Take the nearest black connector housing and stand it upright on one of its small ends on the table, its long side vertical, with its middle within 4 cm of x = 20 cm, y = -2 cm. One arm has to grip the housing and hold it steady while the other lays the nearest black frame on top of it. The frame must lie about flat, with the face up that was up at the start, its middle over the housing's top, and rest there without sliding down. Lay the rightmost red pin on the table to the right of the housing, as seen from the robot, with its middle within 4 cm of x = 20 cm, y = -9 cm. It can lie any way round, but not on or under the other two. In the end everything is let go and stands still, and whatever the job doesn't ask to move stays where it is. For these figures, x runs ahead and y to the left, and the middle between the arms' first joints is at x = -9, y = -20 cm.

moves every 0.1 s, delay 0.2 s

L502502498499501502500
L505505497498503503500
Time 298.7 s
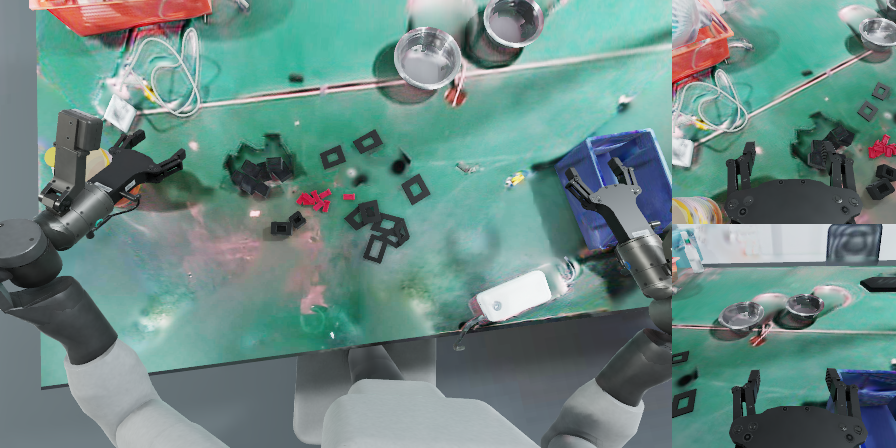C582 R612661303478530593597502522072e606681177 L423657311535556575591500458072e416663197

L510510493495507507495
L513515490493510510495e476472489
L518520486490515513494e469459490
L520527483488518516500
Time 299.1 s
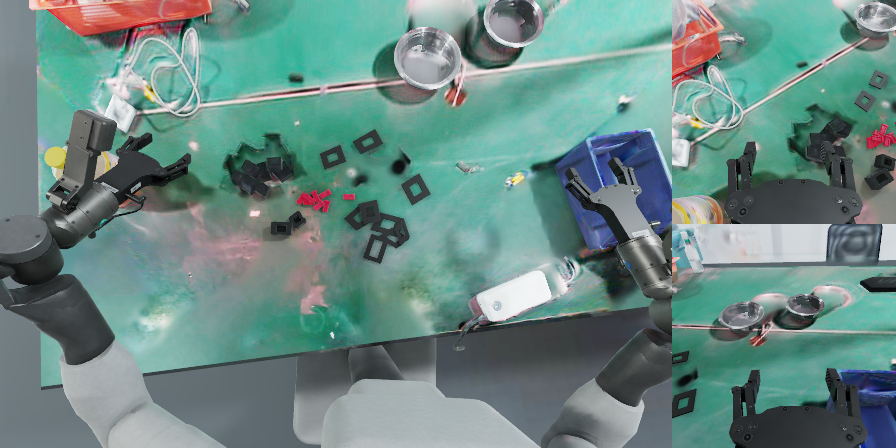C582 R612661303478530593597502522072e606681177 L427659309536561571588503452070e413659196

L523529481486519516495
L524528481485520517500e477443513
L523526481485520517495e481440521
L518527481485518519500
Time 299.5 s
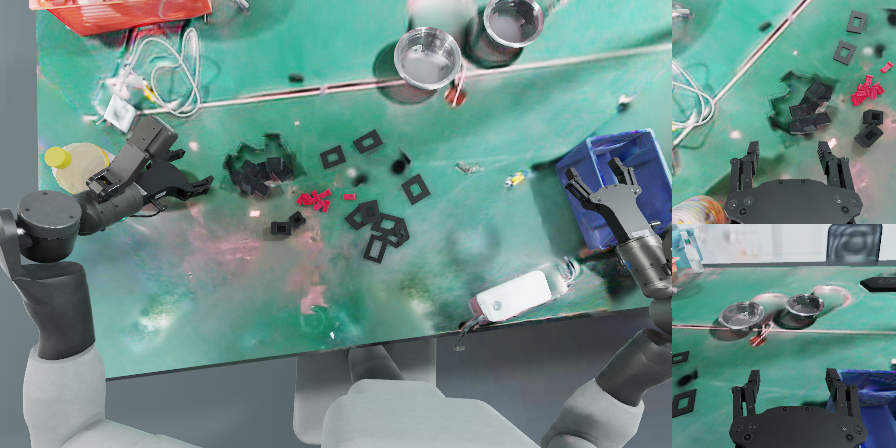C582 R612661303478530593597502522072e606681177 L436669303538578549571509430064e403644196

L521526482486518518495
L526522484487518518500
L530522485489517518495e507472540
L526524482490518522500e509462542
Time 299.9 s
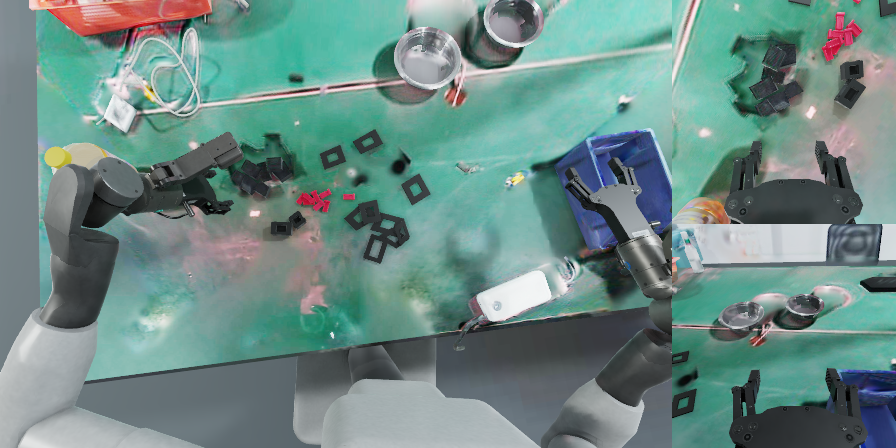C582 R612661303478530593597502522072e606681177 L444681295525594522549507413058e400630207

L527528479490520525495e515460548
L528530478491522528500e523460555
L526530478492523529500e530462557
L524528479494523528500e537467557
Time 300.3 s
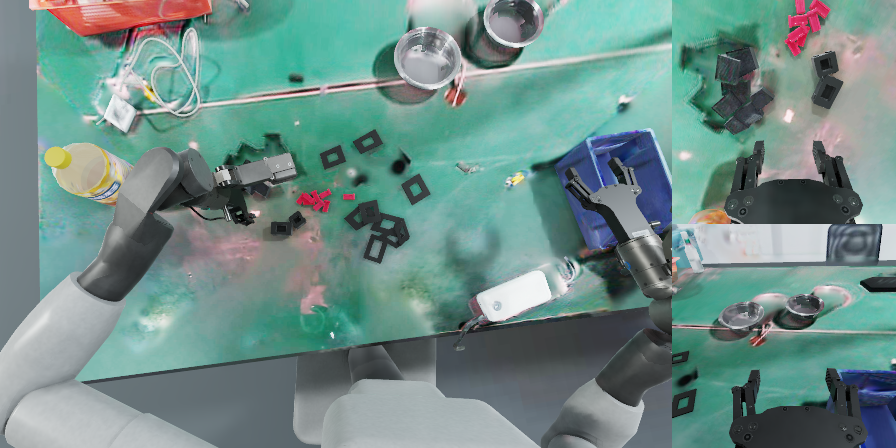C582 R612661303478530593597502522072e606681177 L455689289508599507530504405053e404622220

L518521484496518521500
L515515489498513514500
L510510492499508509500
L508507493499506506500e518488515
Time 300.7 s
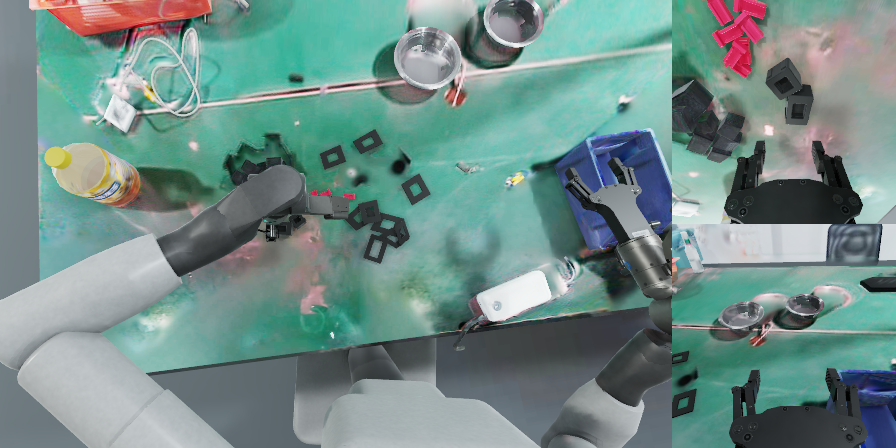C582 R612661303478530593597502522072e606681177 L463699282478597501503502400052e415612239

L503504497499503503500e510489508
hold
hold
hold
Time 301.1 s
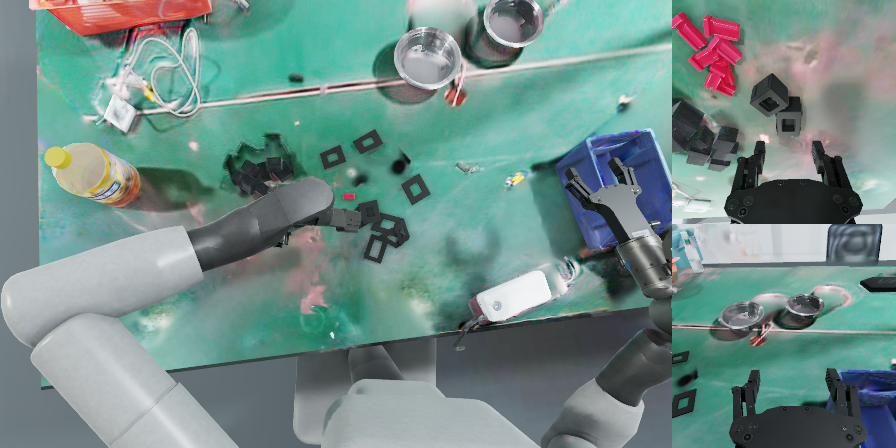C582 R612661303478530593597502522072e606681177 L466702280471596501496500400052e421609244

hold
L500506501500501500495
L501512500500502500495
L501516498
L501515498e504499504
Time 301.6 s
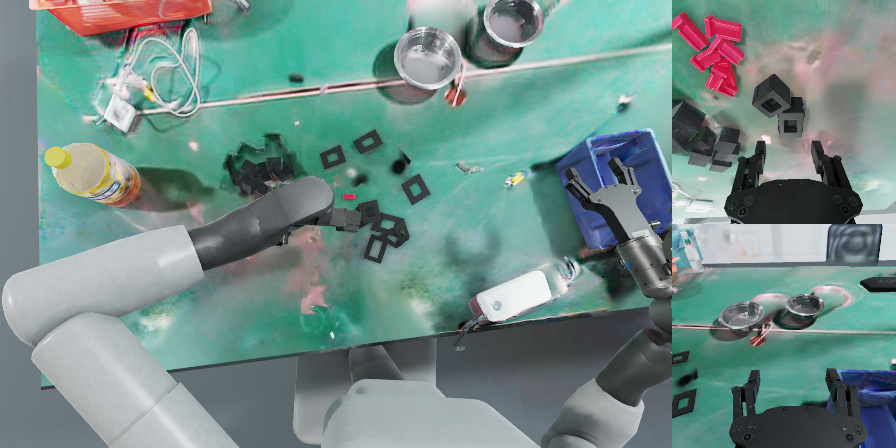C582 R612661303478530593597502522072e606681177 L466703281471596502495501400049e421609245

L500513499499501499500e505495504
L498509501
L498507501
L500507499
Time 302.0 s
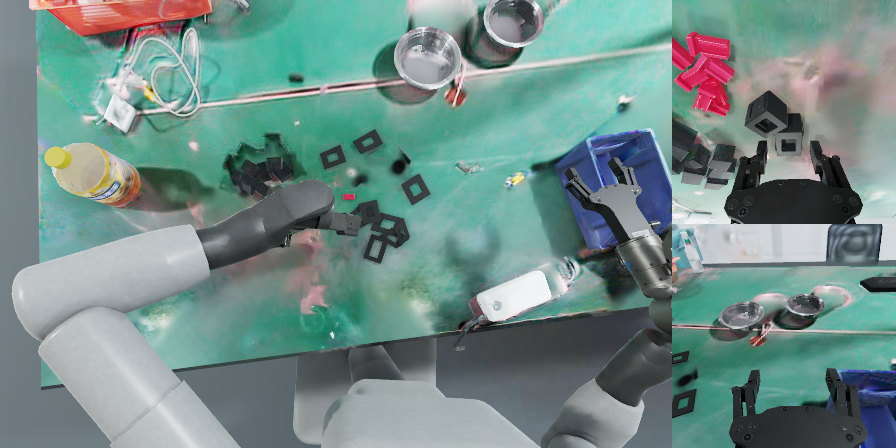C582 R612661303478530593597502522072e606681177 L466709280472596502494500400047e423610246

L500507499e505496503
L501507499e506495504
L499505502
L499504500
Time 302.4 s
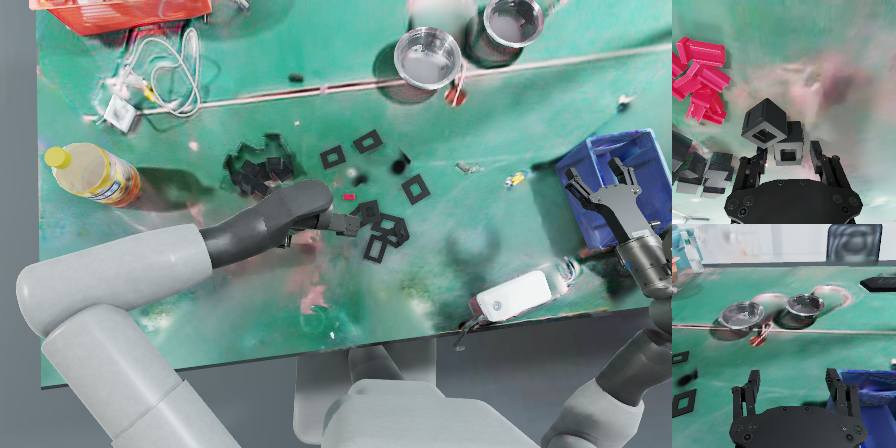C582 R612661303478530593597502522072e606681177 L466711280472596501494500400047e423610246

L499503499500501500492
L500501499500501500492
L500501499500500500484
L500500499500500500484
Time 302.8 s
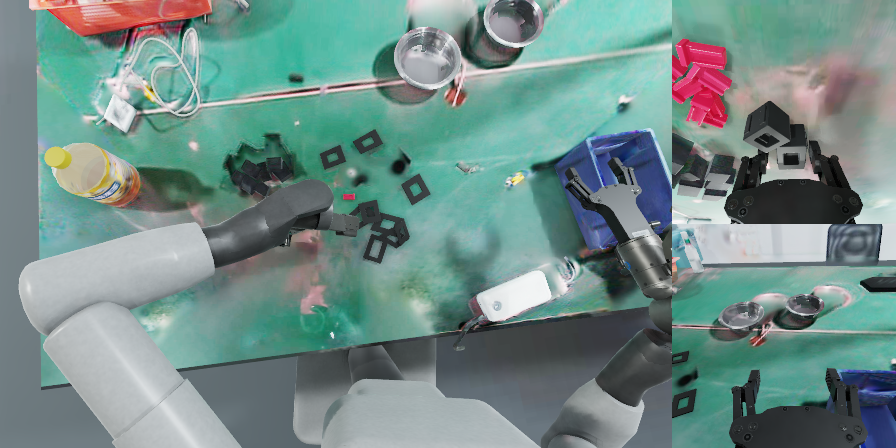C582 R612661303478530593597502522072e606681177 L466712280472596502493500400042e424609247

L500500499500500500484
L500500500500500500484
L499500500500500500492
L499500500500500500492
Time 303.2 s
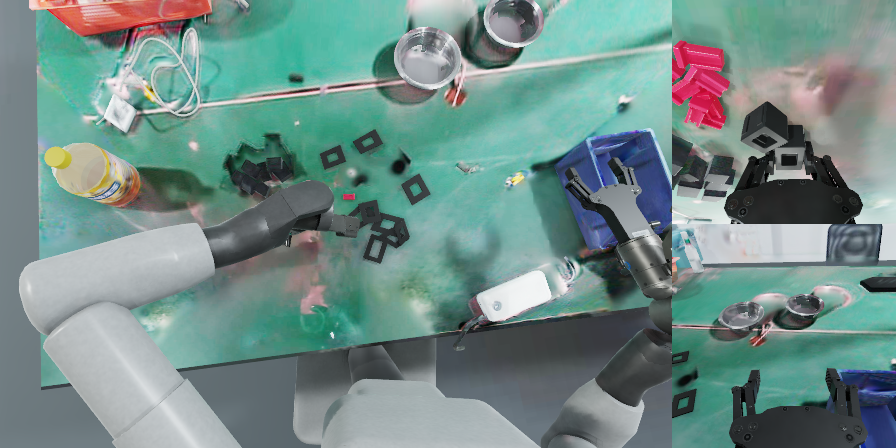C582 R612661303478530593597502522072e606681177 L466713280472596502493500400030e424609247

L500500500500500500492
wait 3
R496502500499499499495 L500496500501499498490
R491504500499497498495 L499492500501498495490
R481507500497494496492 L499484501503496489490
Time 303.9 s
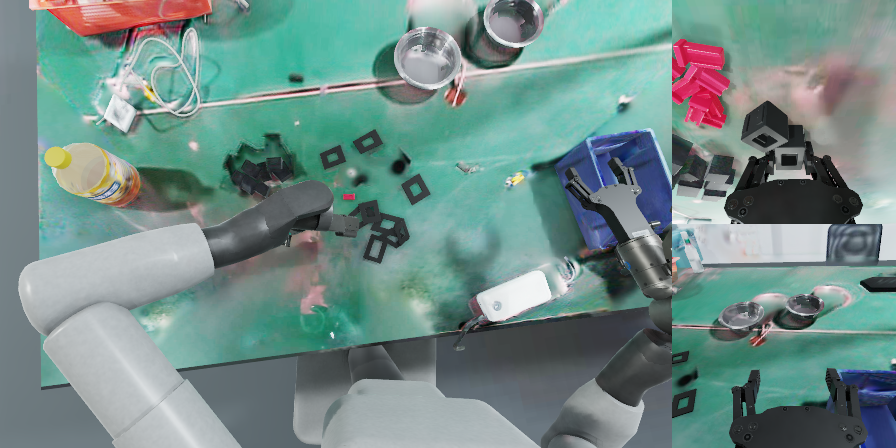C582 R612661303478530593597501522072e606681177 L466712280472596502493500400030e423609246

R474511499495491495494 L499479501504495485490
R464514499494488493492 L500478500505493481490
R457517500493486491495 L502478500506492478490
R447521499492482489492 L503483497506492477490
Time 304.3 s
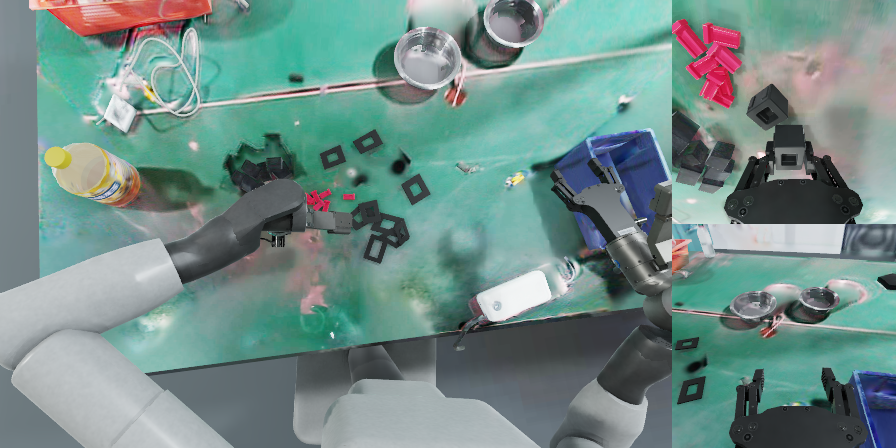C582 R604665303472536589595497531063e610679177 L466707280488599505499505400030e414609236

R442523499491480488494 L505487494505492478490
R440525499490480487492 L508493489505492478490
R439525499490480487495 L510496487505492478490
R438525498490479487492 L511500482505492478490
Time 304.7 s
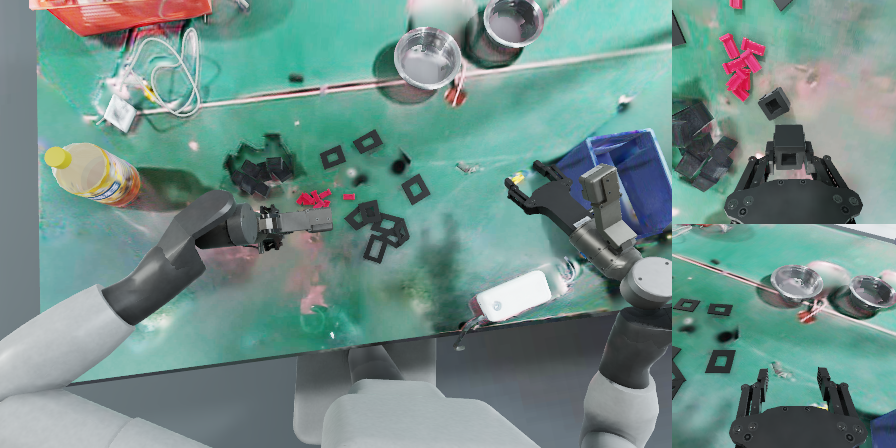C582 R583673303459552575583488554054e620674184 L469700279519597514512512401030e401613216

R439525499490479487494 L512502482505492478490
R440524499490480487492 L512504479504492478490
R441524499490480486494 L512504480504492478490
R440524499490479487492 L512504480504492478490
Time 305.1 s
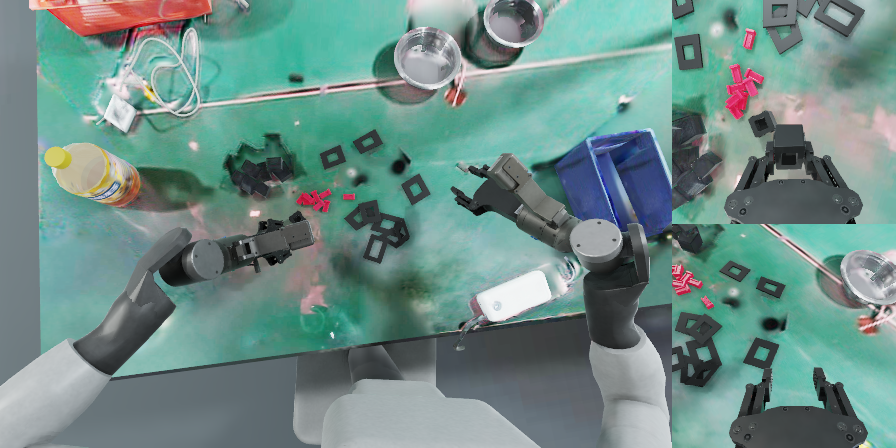C582 R559683302451569553562484577044e625668203 L475699273547584526526514405030e397615198

R440524500490480487494 L512504479503492478490
R442525500490480486493 L511508481503492478490
R443525499491480486500 L508512484503492478490
R450522501492482488500 L504519486503492479490
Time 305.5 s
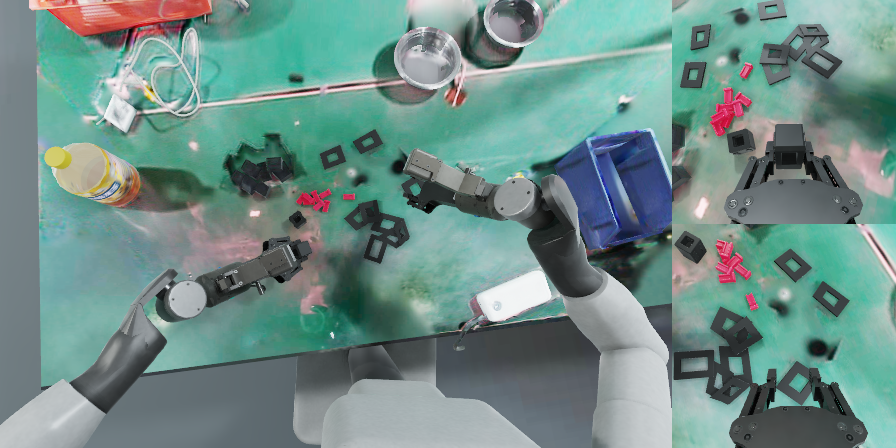C582 R535693301453584528535488593035e618659227 L481699267568563538540511409030e396614187

R456520500492485489500e456468542 L504523488503493480490
R466516502494488490500e461469533 L502524490501495484490
R473513503496490492500 L501524492500497488490
R483510502497494495500 L500517495500498494490
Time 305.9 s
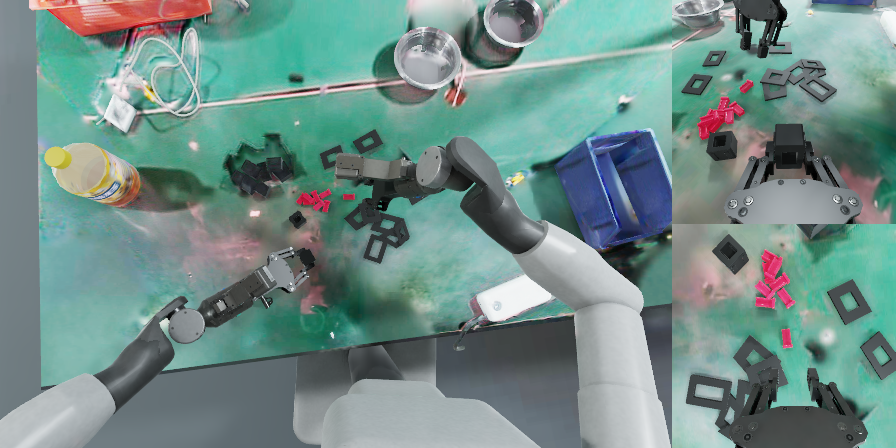C582 R514701299462592507510496599032e601649245 L484703263579536550552504415030e396616195

R489507500497496496500 L501512496499499498490e502511506
R496504500498498498500e493487507 L500505499e500506498
Re499490504 L499503499
R503501503
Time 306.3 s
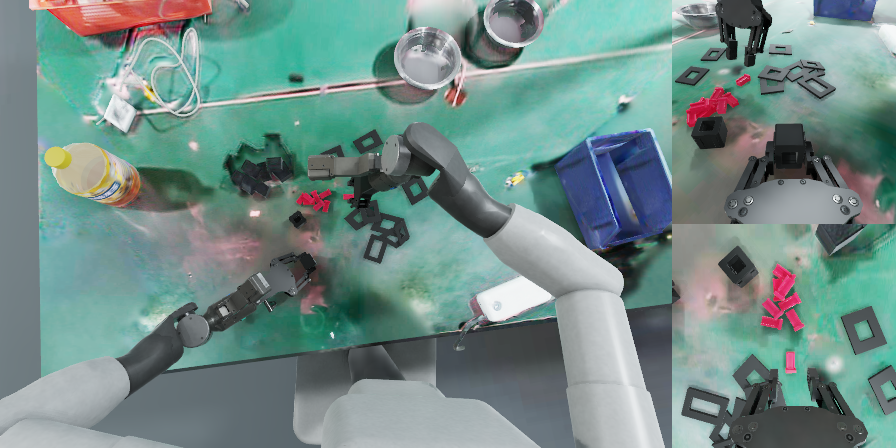C582 R507705299468595500501500600032e591643251 L484708262580529552554500416030e398621203

hold
hold
hold
hold
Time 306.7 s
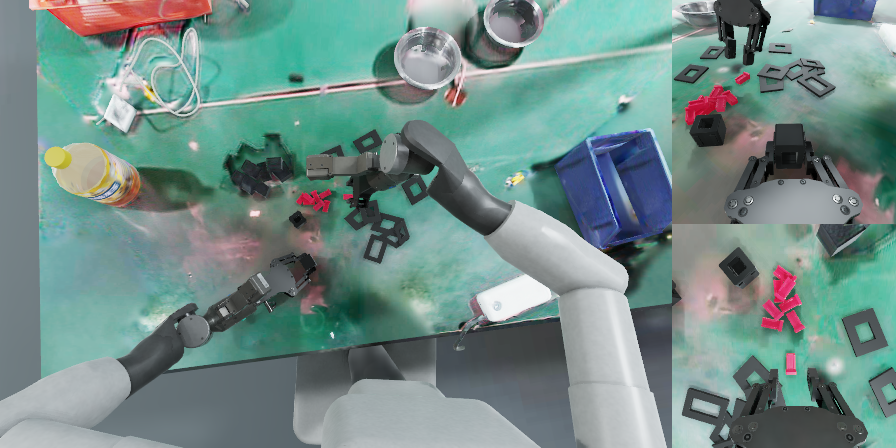C582 R507705300469595500500500600032e590641252 L484709262580529552554499416030e398622203

R499505500501500500495 L500501500500500500506
R498509500501499500495 L500502500
R497513498499498500494 L501502500
R498513499e497497501 L501502500
R499512499e499496502 L501502500
R500509500
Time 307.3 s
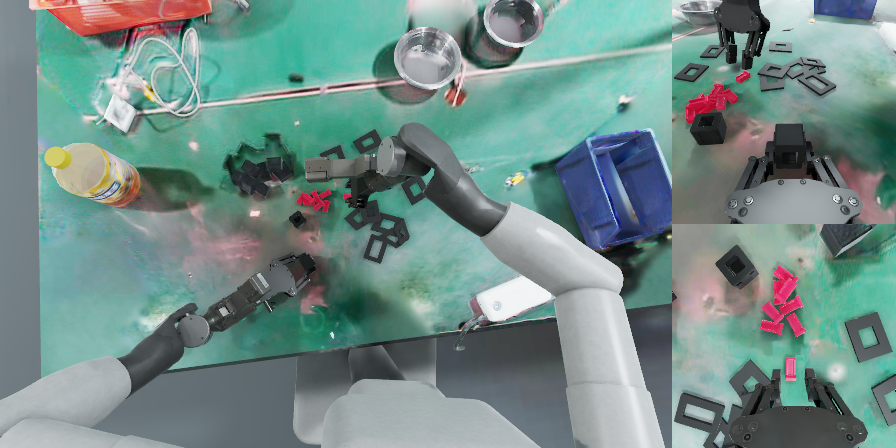C582 R506708300468595500499500600026e590642252 L484710262580529552555499416030e398622203

R499507499
R499504498 L500502499
R499505499
R499506499
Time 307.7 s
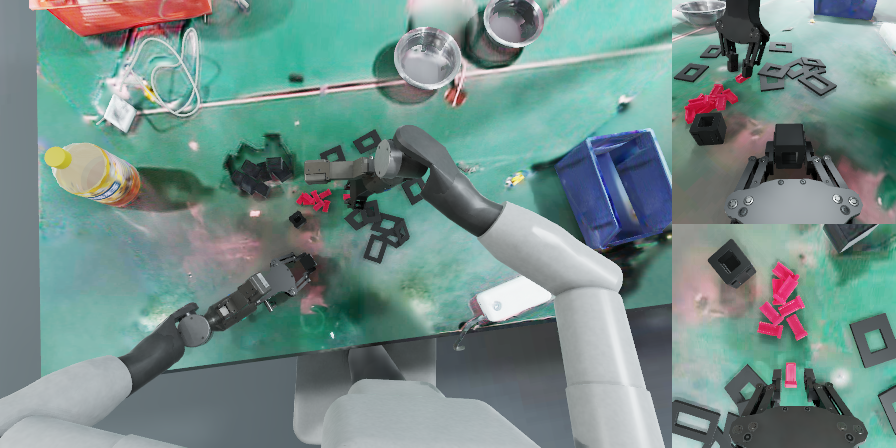C582 R506711300469595500499500600025e589641252 L484710262580529552555499416030e398622204

R499507499e500497501
R500505499500500500495e501495502
R501502500501500500495
R501501500500500500492
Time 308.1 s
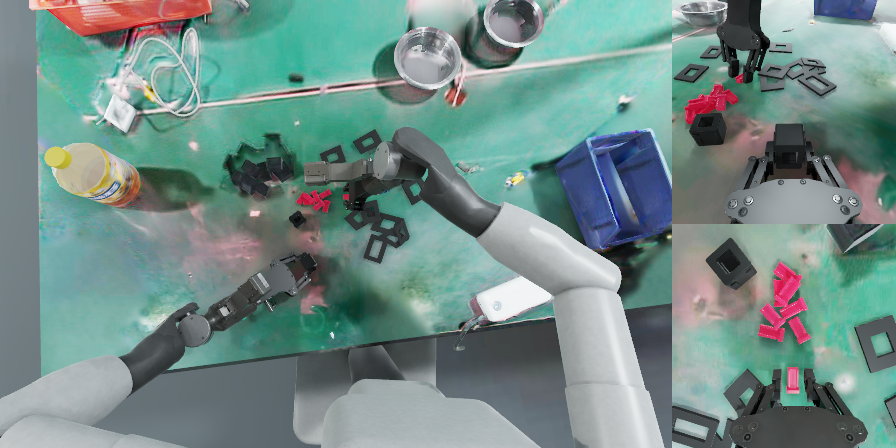C582 R505714299468595500499500600024e589641252 L484710262580529552555499416030e398622204

R500501499499500500492
R500501499499500500492
R500501498500500500493
R500500499500500500494
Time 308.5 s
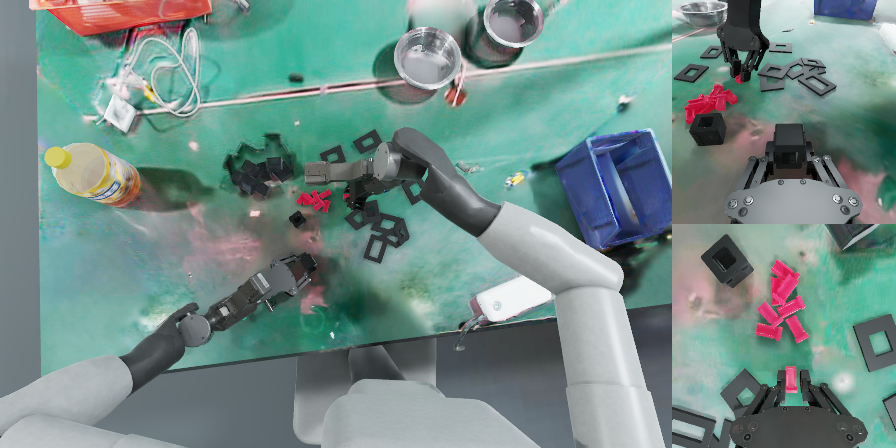C582 R506714300469595500499499600014e589641252 L484710262580529552555499416030e398622204

R500500499500500500495
R500500500500500500495
R500500500500500500495
R500495500500499500495
